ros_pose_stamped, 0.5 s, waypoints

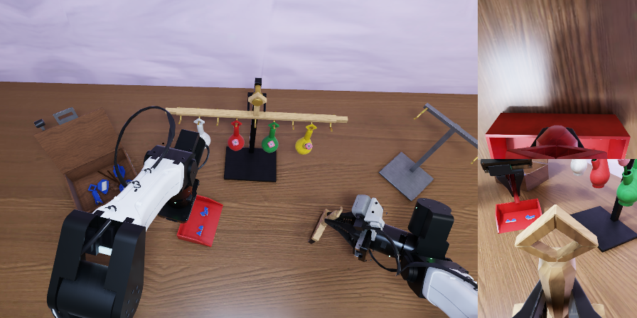R 307 -147 145, 45 85 -28, 88 -47 -1, 14. L 354 190 56, 2 12 -99, 97 -22 0, 14. Camera 66 59 849, 47 -1 -88, 1 -100 2
right_pose: {position: {x: 0.3066, y: -0.1467, z: 0.1452}, orientation: {x: -0.686, y: -0.409, z: -0.515, w: 0.312}}
right_gripper: {position: 0.0137}
left_pose: {position: {x: 0.3540, y: 0.1902, z: 0.0559}, orientation: {x: -0.781, y: -0.621, z: -0.045, w: 0.038}}
left_gripper: {position: 0.0136}

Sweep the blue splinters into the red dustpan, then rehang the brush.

right_pose: {position: {x: 0.3141, y: -0.1809, z: 0.1510}, orientation: {x: -0.745, y: -0.307, z: -0.541, w: 0.240}}
right_gripper: {position: 0.0000}
left_pose: {position: {x: 0.3562, y: 0.2256, z: 0.0872}, orientation: {x: -0.765, y: -0.644, z: 0.005, w: -0.002}}
left_gripper: {position: 0.0000}
